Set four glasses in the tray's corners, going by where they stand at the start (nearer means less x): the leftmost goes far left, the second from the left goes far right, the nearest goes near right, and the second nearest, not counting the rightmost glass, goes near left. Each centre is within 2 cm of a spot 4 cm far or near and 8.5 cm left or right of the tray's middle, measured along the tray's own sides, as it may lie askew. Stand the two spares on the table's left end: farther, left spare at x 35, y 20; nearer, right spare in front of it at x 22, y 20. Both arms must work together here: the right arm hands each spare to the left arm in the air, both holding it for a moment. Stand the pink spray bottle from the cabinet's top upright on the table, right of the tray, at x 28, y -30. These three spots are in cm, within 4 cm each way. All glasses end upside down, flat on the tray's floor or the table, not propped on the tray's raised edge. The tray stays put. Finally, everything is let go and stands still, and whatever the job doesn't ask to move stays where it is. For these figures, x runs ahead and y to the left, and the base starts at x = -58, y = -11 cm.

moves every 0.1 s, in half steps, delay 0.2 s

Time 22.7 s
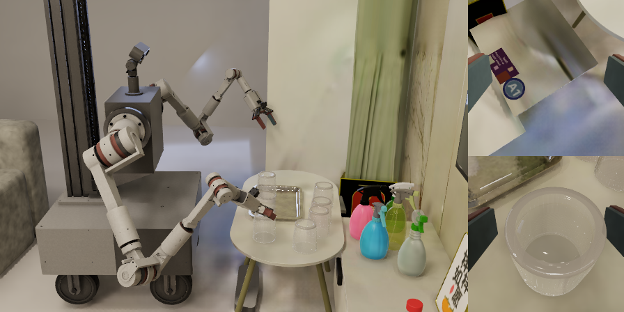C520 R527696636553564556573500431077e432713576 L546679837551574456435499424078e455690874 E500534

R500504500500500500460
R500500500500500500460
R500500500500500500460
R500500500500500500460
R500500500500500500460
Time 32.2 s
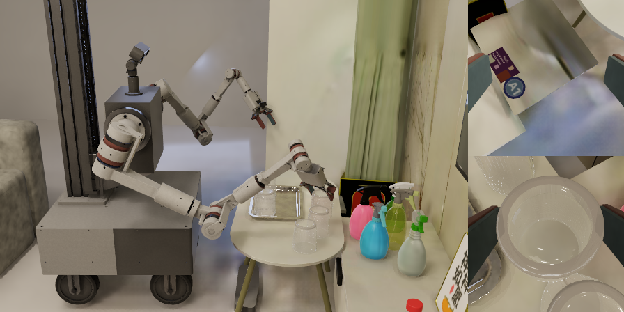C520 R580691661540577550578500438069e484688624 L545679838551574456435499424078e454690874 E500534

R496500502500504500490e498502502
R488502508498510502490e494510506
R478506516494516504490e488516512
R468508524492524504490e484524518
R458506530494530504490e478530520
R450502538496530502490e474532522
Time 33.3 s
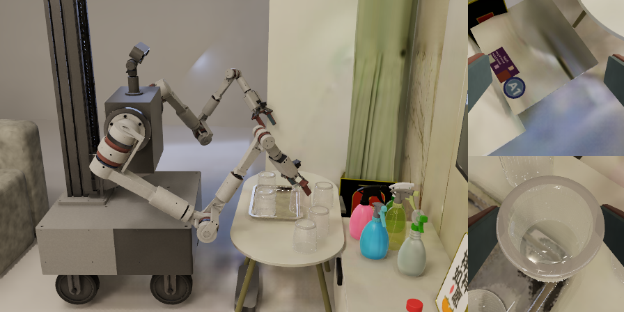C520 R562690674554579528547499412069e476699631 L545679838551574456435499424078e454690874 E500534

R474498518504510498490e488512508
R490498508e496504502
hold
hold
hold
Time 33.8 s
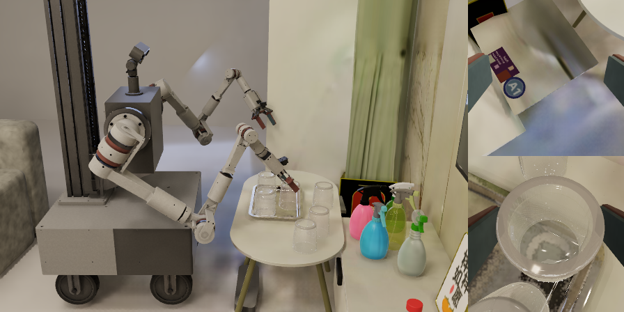C520 R555689680559577524537500407069e472703634 L545679838551574456435499424078e454690874 E500534

hold
R490508498
R482514496
R486518498
R494520500
R498522500
R498524498
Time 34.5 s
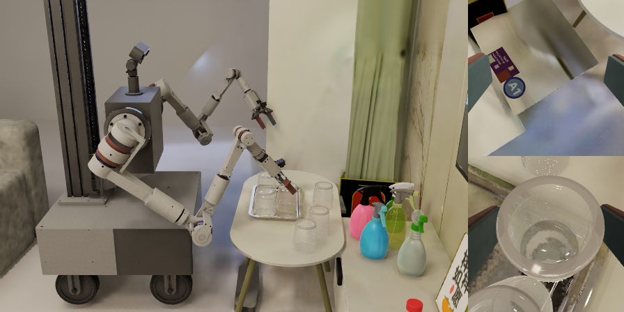C520 R552692680559577524537501407069e470705634 L545679838551574456435499424078e454690874 E500534

R498524498
R500516500
R500510500
R500504500500500500514
R500502500500500500510
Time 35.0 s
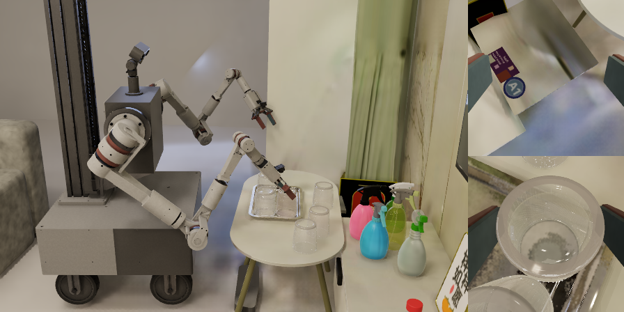C520 R552697680559577524537501407069e466708633 L545679838551574456435499424078e454690874 E500534

R500500500500500498509
hold
hold
hold
hold
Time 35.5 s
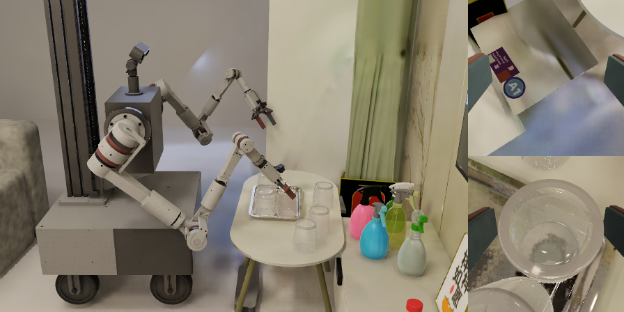C520 R552697680560576524537501407077e466708633 L545679838551574456435499424078e454690874 E500534

R500488500
R500478500
R500472500
R500470500
R502470500
R502472500
R500478500
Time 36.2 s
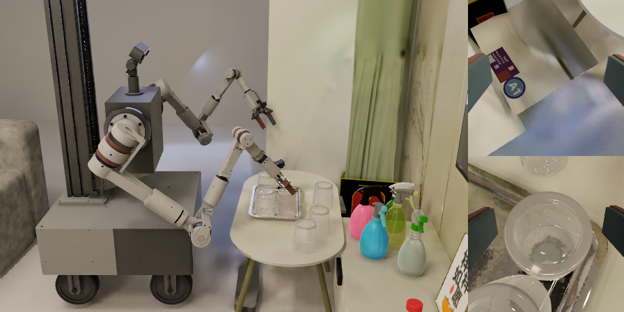C520 R552691679560576524537500407077e469705633 L545679838551574456435499424078e454690874 E500534

R500488500
hold
hold
hold
L506504492e504500496
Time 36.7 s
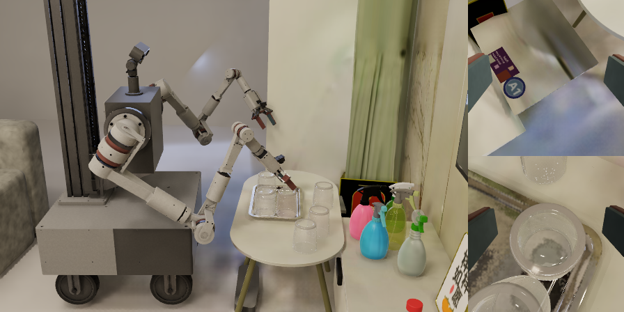C520 R552687679560576524537500407077e472703634 L545679838551574456435499424078e455690874 E500534

L526512472494498504500e518504484
L552522444486498508500e534508466
L573530413482498510500e550510448
L589536379482496512500e561508431
L597540347484498512500e571504415
L597540317486500512500e577496401
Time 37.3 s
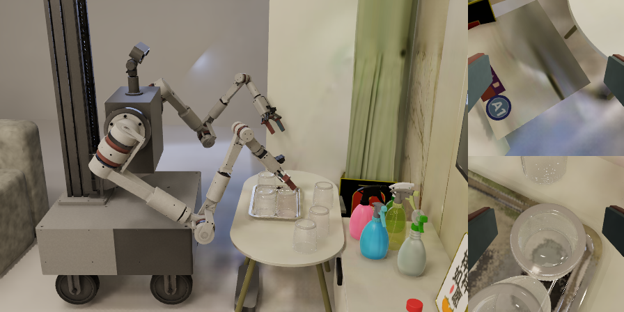C520 R552687679560576524537500407077e472703634 L558685823548573451438488423078e463691865 E500534

L590534289490502512500e581486389
L580526269496504508500e581474379
L564514255502506502500e575462375
L546502254508508498500e569452373
L528490262512508492500e559442374
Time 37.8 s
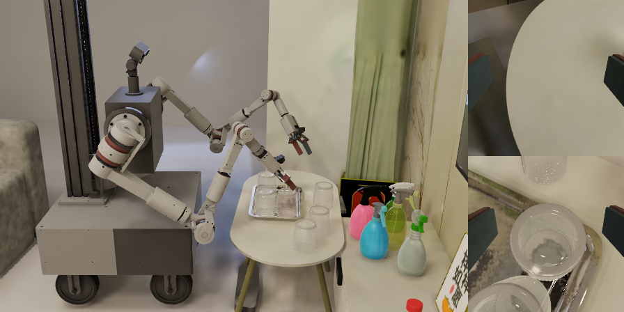C520 R552687679560576524537500407077e472703634 L583694770541572445440476424078e483687837 E500534

L514480276512508486500e545440382
L502474298512510482500e533440392
L495468328512510482500e523444402
L489468362510508482500e515450420
L489474400508506486500e508462444
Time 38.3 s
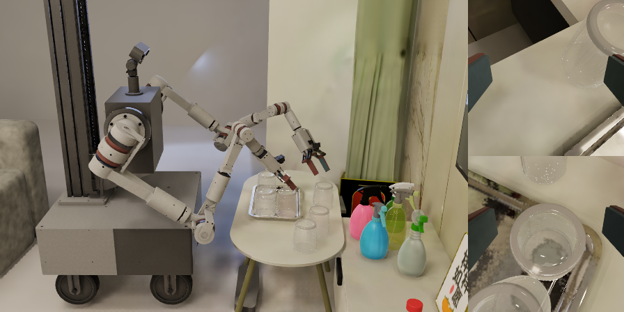C520 R552687679560576524537500407077e472703634 L590691711546573449433491426078e496673807 E500534

L494486444506504492500e504476466
L496492478e502492488
L498498496
hold
hold
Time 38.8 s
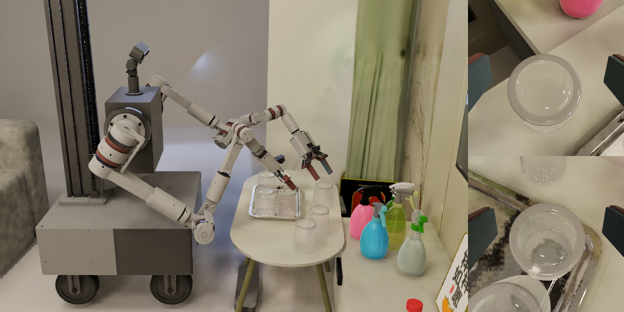C520 R552687679560576524537500407077e472703634 L588686692550571451430500429078e498665794 E500534

hold
L502510500
L504520502
L504524502
L502526502
L500528500
L500528500e500508512
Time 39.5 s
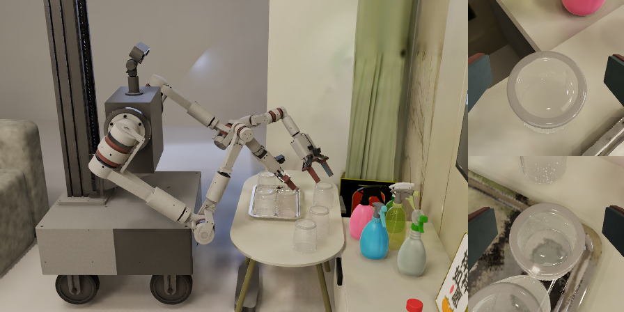C520 R552687679560576524537500407077e472703634 L588689692551571451430500428078e498667795 E500534

L500526500e500506512
L500524502
L498514500
L500508500
L500506500
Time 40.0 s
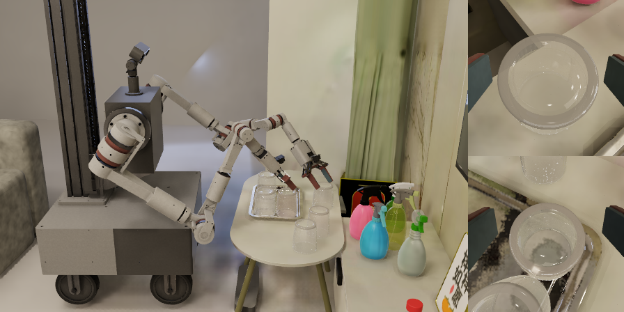C520 R552687679560576524537500407077e472703634 L589695692551571451430501429078e497669796 E500534

L500506502500500500460
L500502500500500500460
L500500500500500500460
L500500500500500500460
L500502500500500500460
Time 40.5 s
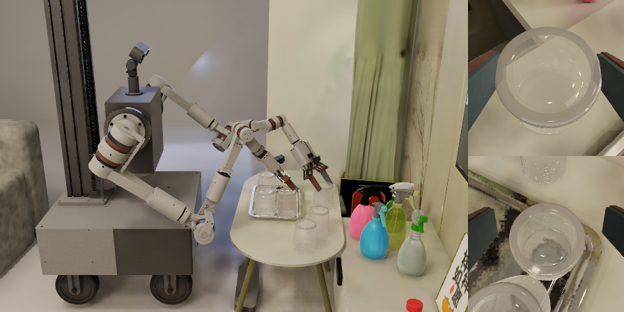C520 R552687679560576524537500407077e472703634 L589696692551571451430500428067e497670796 E500534

L500500500500500500460
L500488500
L500476500
L500472500
L500470500
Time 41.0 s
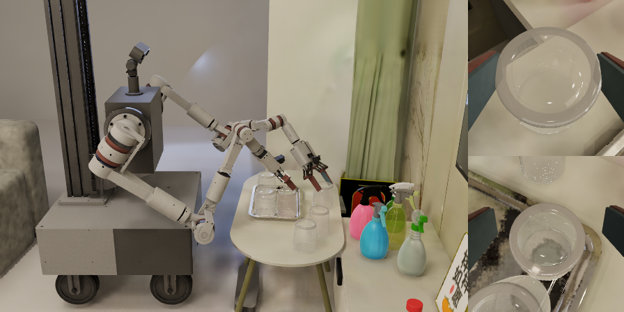C520 R552687679560576524537500407077e472703634 L588696693550571451430500428067e497669796 E500534

L500470498
L502470498
L502478500
L502490500
hold
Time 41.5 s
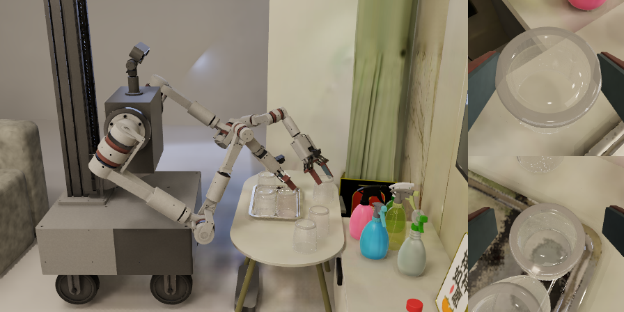C520 R552687679560576524537500407077e472703634 L589689693550572452430501428067e498665796 E500534

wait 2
L492500502e498508502
L474504512502496500490e492524508
L450508526504492500490e486542512
L432508537504490500490e478558518
L424506551502484500490e472566520
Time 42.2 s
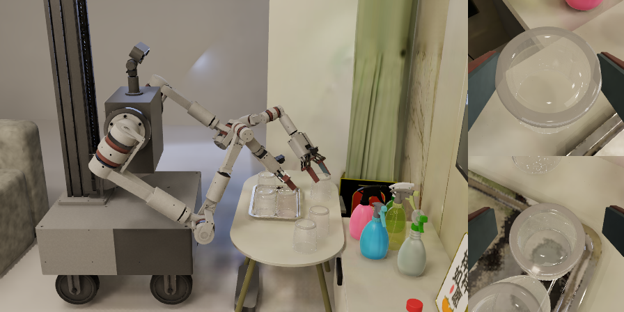C520 R552687679560576524537500407077e472703634 L584688694552572454432502427067e497668797 E500534

L421500563500480500490e468568522
L423496569498480500490e466564522
L431494567496482500490e466558520
L447496557494484500490e472546516
L468498534496490500490e482528510
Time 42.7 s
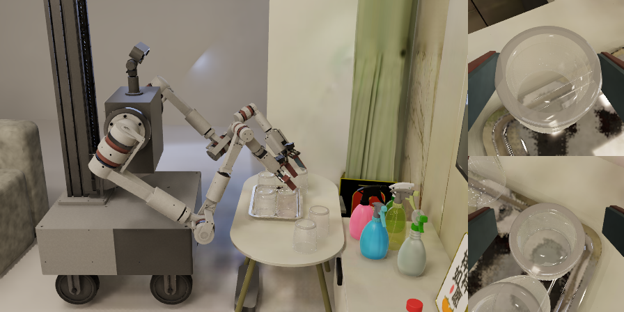C520 R552687679560576524537500407077e472703634 L564688711559572464446502416067e490684802 E500534

L488500512e492512504
hold
hold
hold
hold
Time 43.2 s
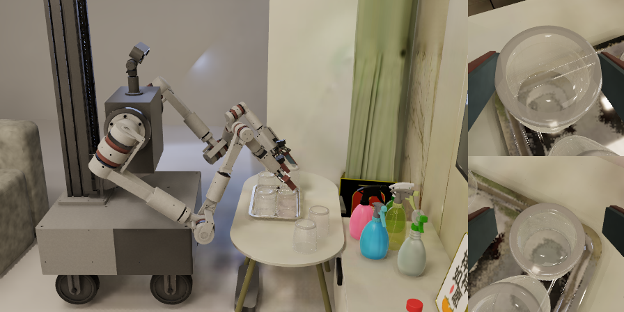C520 R552687679560576524537500407077e472703634 L559687718561572466451501413067e486690804 E500534

L494508502
L488514504
L490520502
L494522500
L498524500
L500526500
L500526500
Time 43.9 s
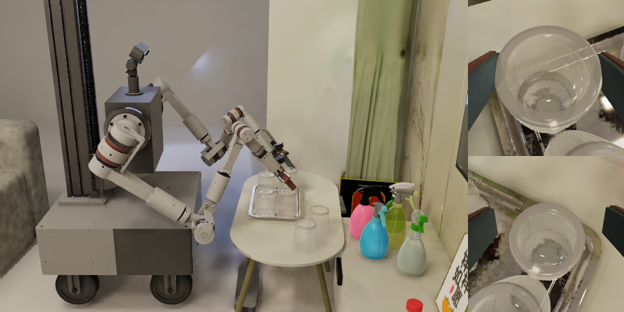C520 R552687679560576524537500407077e472703634 L557691717561571466451501413067e484693805 E500534

L500518502e484518494
L498510502e486516490
L498508500
L500504498500500500514
L500502500500500500513
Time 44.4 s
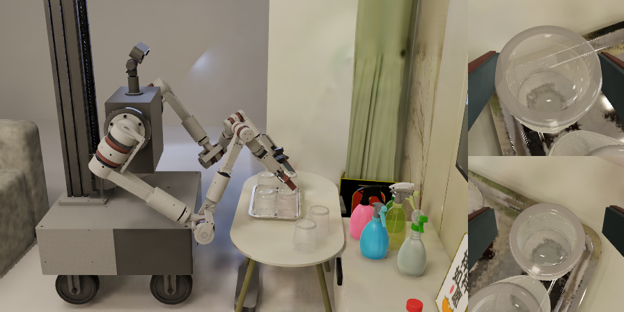C520 R552687679560576524537500407077e472703634 L557696719561572467452501412067e482696805 E500534

L500502500500500500511
hold
hold
hold
hold
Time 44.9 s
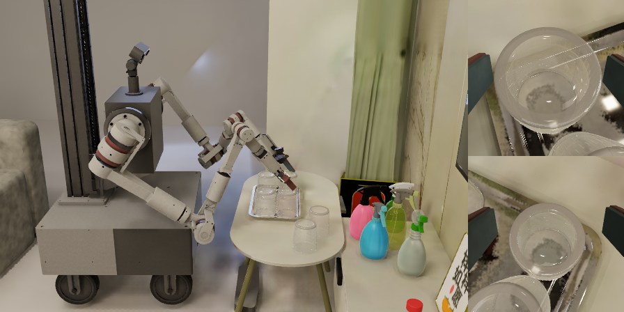C520 R552687679560576524537500407077e472703634 L558696718562571466452501412077e482696805 E500534

L500488500
L500476500
L500472500
L500472500
L502470498
L502470498
L500482500
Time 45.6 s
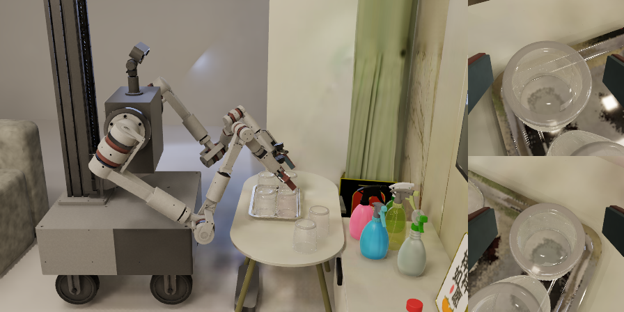C520 R552687679560576524537500407077e472703634 L557690718562571467452501412077e484693804 E500534

L500494500
hold
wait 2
R504502500502496500500e498502498
R512508492508490498500e484516488
R520512478516482492500e466532476
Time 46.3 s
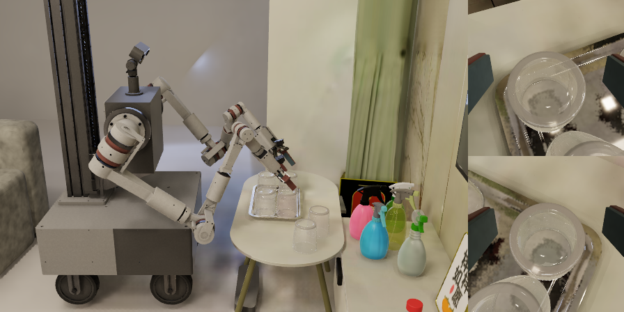C520 R552687679560576524537500407077e471704633 L557687718562571467452501412077e485691802 E500534

R528512458522480484500e448546466
R533508428526482478500e434552459
R533500396528488470500e424554455
R531490362526500464500e416552451
R521484336520508462500e414544451
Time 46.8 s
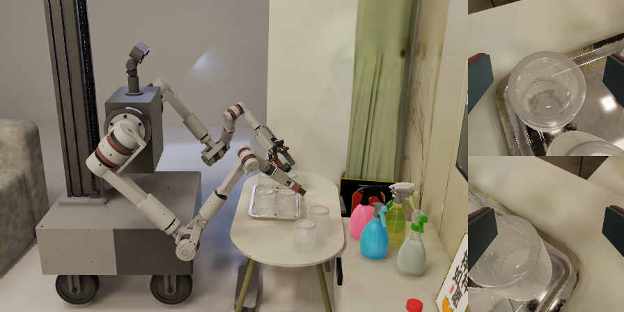C520 R560687668566558548554509416077e460713626 L557687718562571467452501412077e485691803 E500534

R508480322514514462500e418536453
R499480328508520466500e426528459
R491486358504518474500e442520469
R491492412502512486500e466510482
R496498468500506496500e488504494
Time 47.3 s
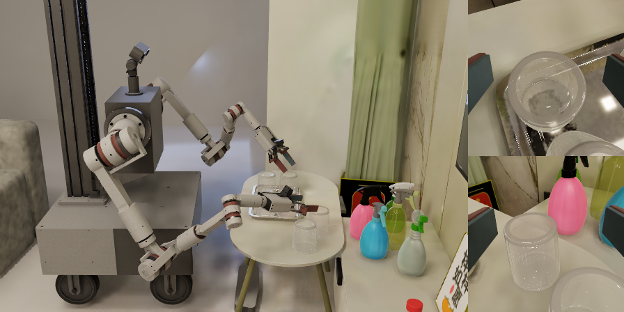C520 R564681625585524546547502412077e440723615 L557687718562571467452501412077e485691803 E500534

R498502496
hold
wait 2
R498512500
R496524502
R494526504
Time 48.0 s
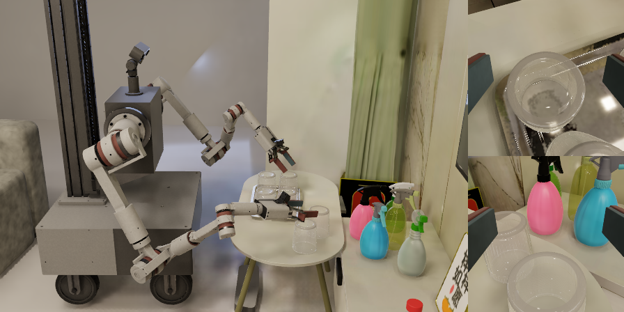C520 R563681617588521542543500410077e435724613 L557687718562571467452501412077e485691802 E500534

R496526502
R498528500
R498530500
R498522502
R500522502
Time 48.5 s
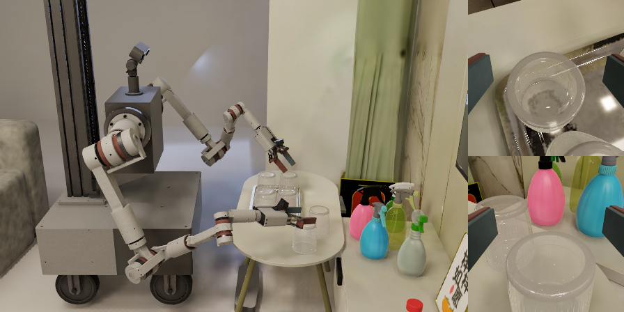C520 R562687617588521542544499410077e430726615 L557687718562571467452501412077e485691802 E500534

R500526500
R498530500
R500530500
R500528500
R500526500
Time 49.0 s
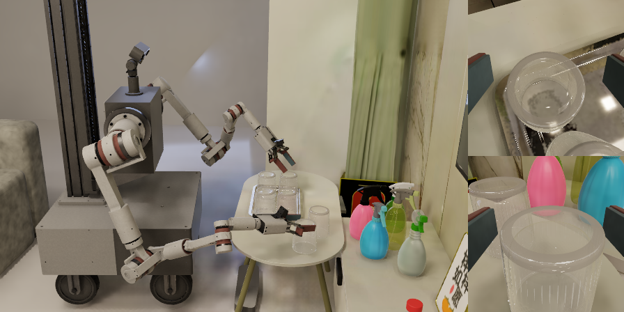C520 R562694618588521543544499410077e427727617 L557687718562571467452501412077e485691802 E500534

R500526500
R498520502
R498512500
R500508500
R500504500500500500460
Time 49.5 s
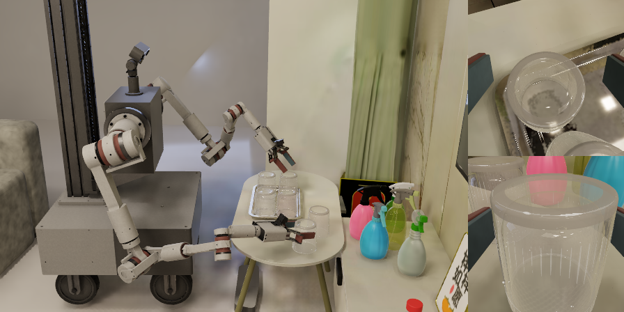C520 R561700618588521543544499410077e424728619 L557687718562571467452501412077e485691802 E500534

R500502500500500500460
R500500500500500500460
R500500500500500500460
R500500500500500500460
R500488500
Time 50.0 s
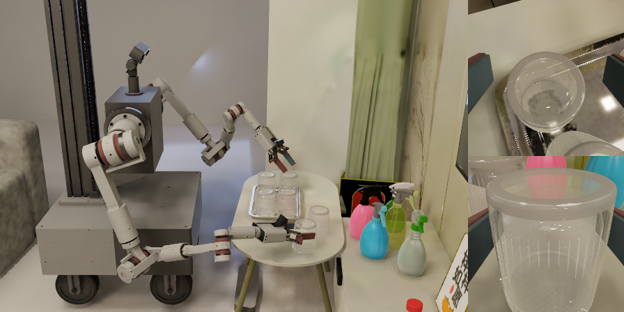C520 R561701617588521543544499410069e423728619 L557687718562571467452501412077e485691802 E500534

R500476500
R500472500
R500470500
R500470500
R502470500
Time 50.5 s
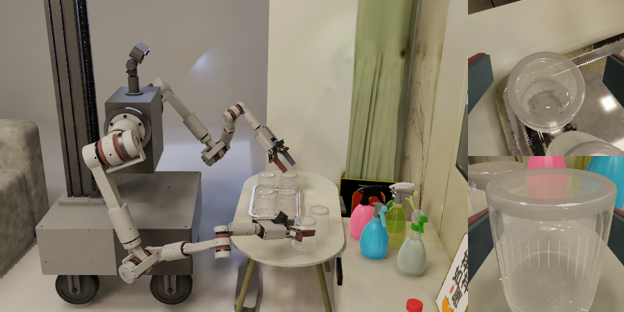C520 R561697618588521543544500410069e425727618 L557687718562571467452501412077e485691802 E500534

R502478498
R500490500
hold
hold
hold
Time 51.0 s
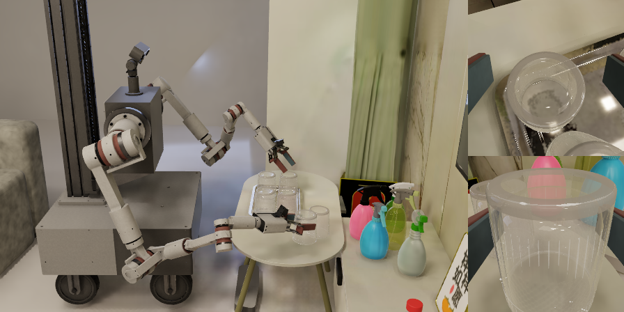C520 R561693617588521543544500410069e428727617 L557687718562571467452501412077e485691802 E500534

L508496500502502500500e504494500
L526484498506508502500e520472502
L544466496508516502500e538444502
L558444493508522504500e548422502
L562422491508526504500e552402499
L558404489504528504500e550392499
L546392488496528504500e542394500
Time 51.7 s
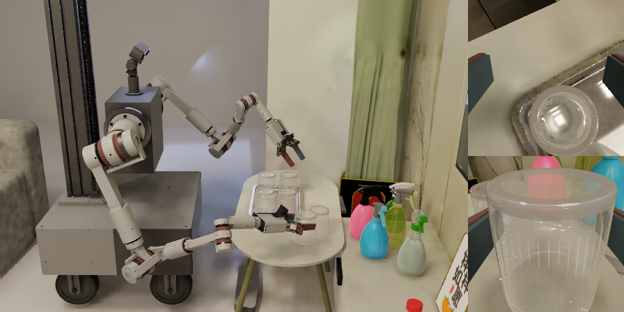C520 R561692618588521543544500410069e428727617 L567679716554575462439505421077e493678803 E500534

L534392486492526502500e532404502
L522408488492520500500e522424500
L510440492496512500500e512454498
L504476498e504482500
L500494500
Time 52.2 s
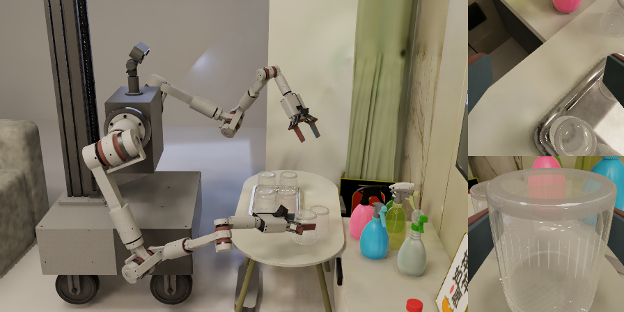C520 R561692618588521543544500410069e428726616 L576654713541575448422500438077e502655802 E500534

L500502500
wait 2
R514472500e528492486
R544412498e582470457
R560366489e615448439
R544384487e593452449
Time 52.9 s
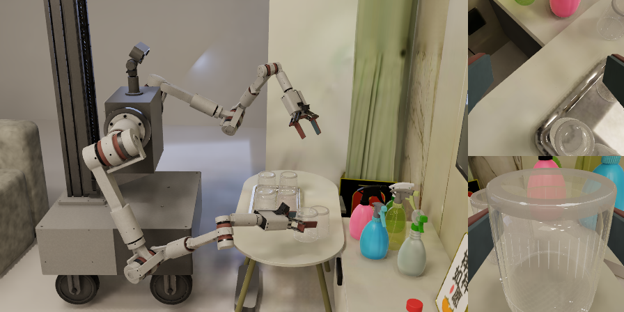C520 R564688618588522543544501410069e431725615 L576651712541575447421500439077e503652802 E500534

R518446492e540476478
R504488498
hold
hold
hold
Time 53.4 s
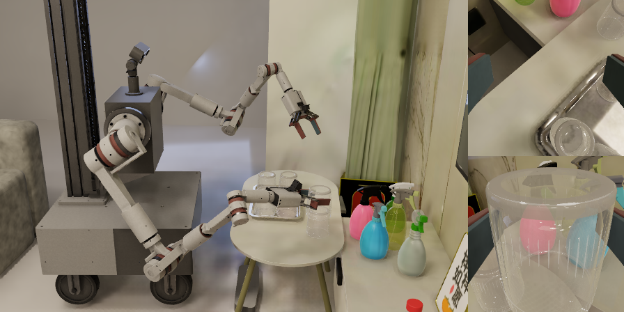C520 R571670616588521543544500410069e447718607 L576652712541575447421500439077e503652802 E500534

R508500520502498500490e504500506
R525500582504490500490e518496524
R542496658504480502490e534490544
R547492721504472502490e549484559
R537486764504468500490e551480571
R518486782502466500490e551474575
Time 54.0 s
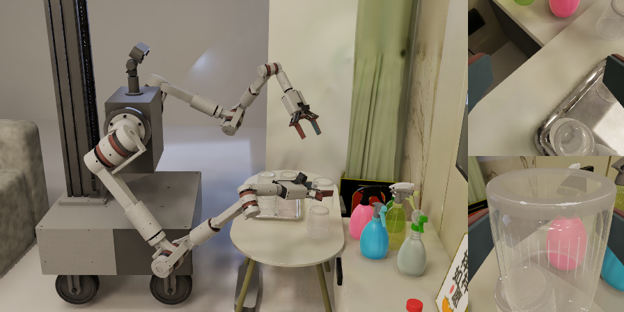C520 R578669639583521552552502415069e452716613 L576652712541575447421500439077e503652802 E500534

R495488774498468498490e549472571
R479490744494472498490e541472561
R474494688494478498490e533474548
R481496610496488498490e518484530
R490500540e506494512
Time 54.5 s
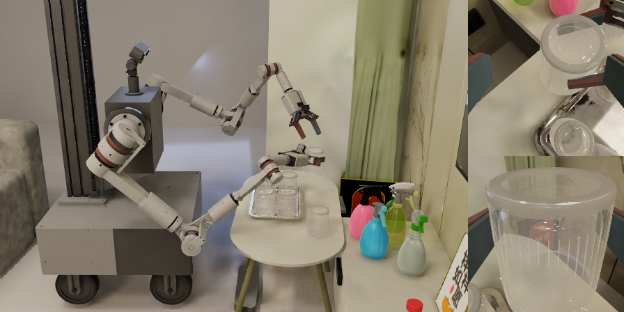C520 R579667709566521572574501433069e464710630 L576652712541575447421500439077e503652802 E500534

R498500506
hold
hold
hold
L498508500
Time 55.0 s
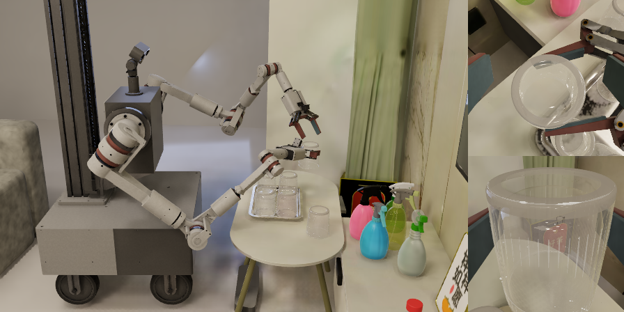C520 R577666719563521575576500436069e466708633 L576652713541575448421500439077e502652802 E500534

L496518502
L498524502
L500526500
L498526500
L498528500
L500530500
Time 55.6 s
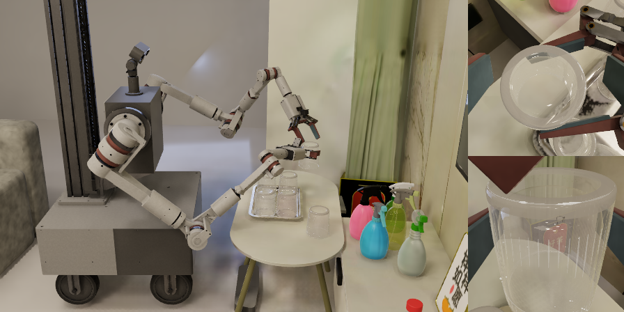C520 R577666719563521575576500436069e466708633 L575657712540575447421500439077e502656803 E500534

L500524500
L500514500
L500508500
L500504500500500500460
L500502500500500500460
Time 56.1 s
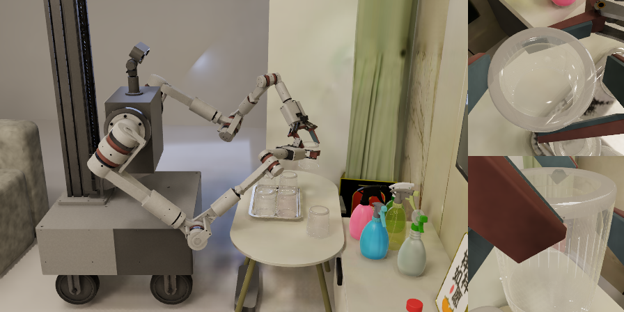C520 R577666719563521575576500436069e466708633 L575662712540575447421500439077e501660804 E500534

L498502500500500500460
L500500500500500500460
L500500500500500500460
hold
hold
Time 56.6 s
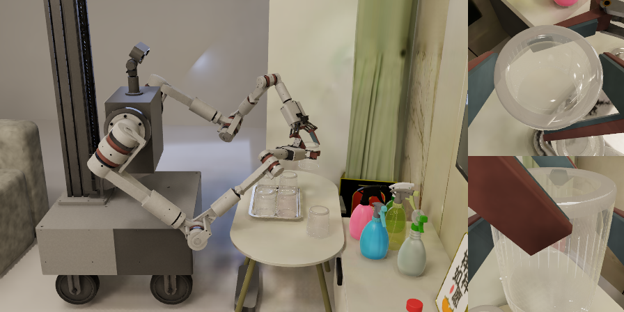C520 R577667719563521575576500436069e466708633 L576663713541575448421501439069e500661804 E500534

R500498502500500500514
R500500500500500500509
R500500500500500500508
hold
hold
hold
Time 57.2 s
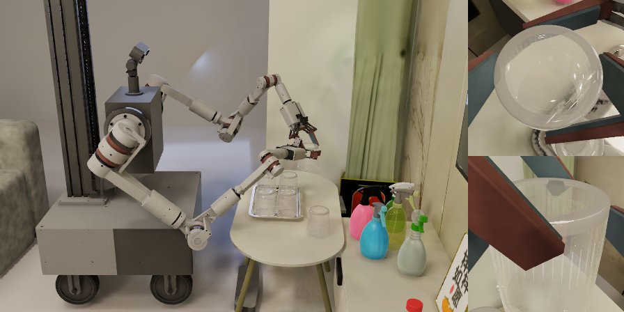C520 R577666719563521575576500435076e466708633 L575664713540575448421500439069e500661804 E500534

hold
R494500492 L504498506
R488500484 L510498512
R488500484 L510498510
R488500486 L510498510
R490500486 L508498510
R492500488 L508498510
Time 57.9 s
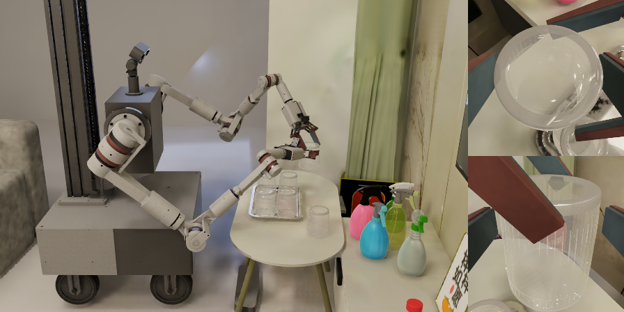C520 R575665716563520575576500436076e465709632 L577663714540575448421500439069e501660805 E500534

R492500490 L508498508
R492500490 L506498508
R494500490 L504500508
R494500492 L504500506
R494500494 L504500504
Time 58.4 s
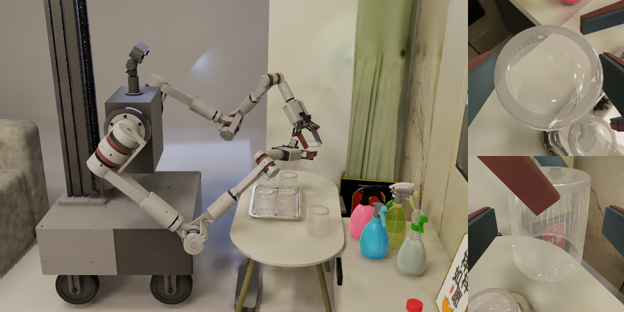C520 R572665713563520575576500436076e464710630 L579663717540575448421500439069e501660806 E500534

R494500494 L504500504
R496500494 L504498506
R496500494 L504498506
R494500494 L504500504
R496500494 L504500504
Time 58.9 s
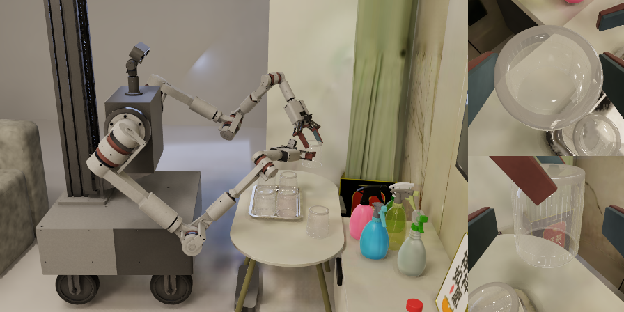C520 R571665712563520575576500436076e463711629 L580663718540575448421500439069e501659807 E500534

R498500496 L504498504
R498494496 L502492502e498502490
R496490496 L500486500e500498488
R498492498 L500490498
hold
